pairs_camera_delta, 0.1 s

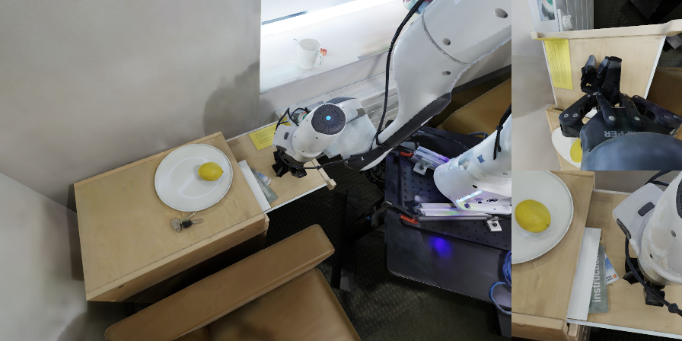R 109 -20 822, -12 25 96, 41 89 -18, 32. Camera 736, 1 -49 -87

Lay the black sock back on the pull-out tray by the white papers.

position x=-13 y=+35 z=+7 rotation rx=+1.6 ry=-0.1 rz=+0.7 grip=-32
